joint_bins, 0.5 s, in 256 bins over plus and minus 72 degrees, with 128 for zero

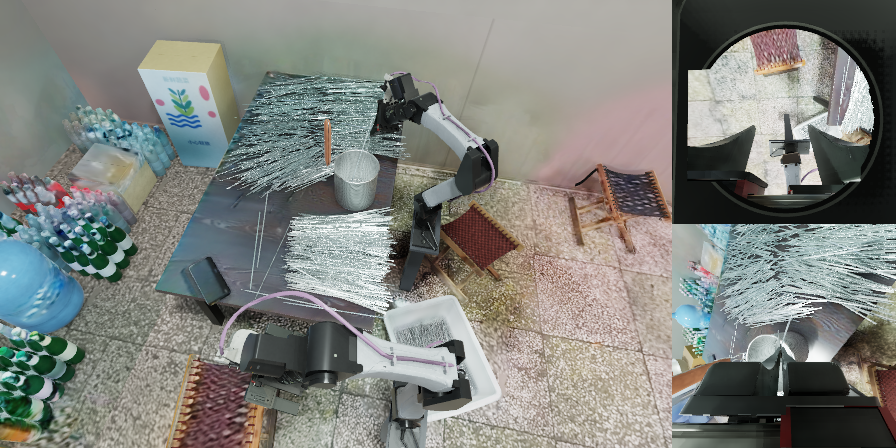R joints -46 61 63 -45 -10 28, 231 -485 726, 62 -40 -68, -78 -46 -44, 2. L joints 10 86 111 -87 6 9, 281 348 805, 49 -2 -87, -1 -100 2, 87. Camera 148 500 1594, 12 -56 -82, -98 -21 0

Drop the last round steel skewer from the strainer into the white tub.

128 128 128 128 128 128 0 128 128 128 128 128 128 255
